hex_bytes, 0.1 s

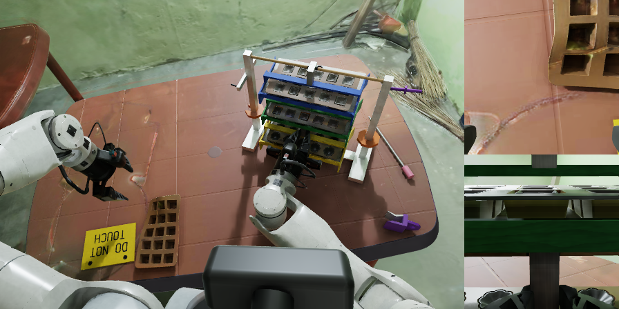R 94 739 550, 42 3 91, 91 -1 -42, 14. L -399 735 431, 23 97 3, -2 4 -100, 82. Camera 851, -12 82 56, 99 14 0

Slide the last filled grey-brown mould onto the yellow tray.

80180281A800800800FFF800800800800800800000
